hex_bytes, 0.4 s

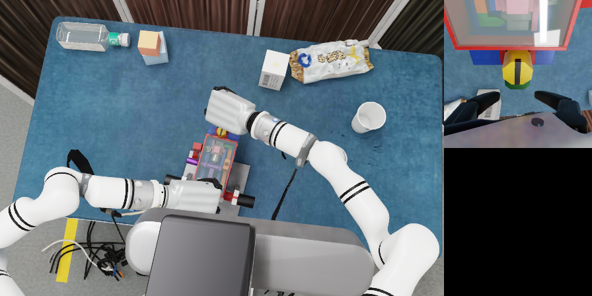R 14 960 301, 8 95 31, -97 0 25, 43, tips -10 68 130, -9 131 136, -15 88 81, -33 87 76, -52 92 73. L -49 925 82, 7 97 22, 97 -2 -23, 23, tips -7 75 137, -5 122 143, 6 89 89, 23 90 84, 42 97 82. Camera 1105, 0 98 21, 100 0 0

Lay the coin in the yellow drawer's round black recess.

81180E7FF7FA8077FB8708008008008008008008008008008008008008008008007B581888C8047F580DFFF800800800800800800800800800800800800800800800
